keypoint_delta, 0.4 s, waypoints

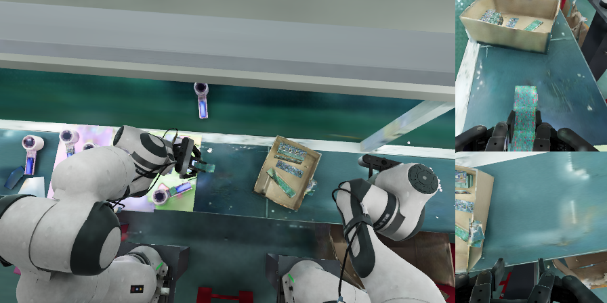R 425 978 98, 0 100 0, 97 0 -26, 48. L -95 1093 219, 67 73 -13, -21 2 -98, 28. Camera 1181, 0 97 25, 100 0 0

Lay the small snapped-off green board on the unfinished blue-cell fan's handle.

R500500500 L551559521486511507478513451
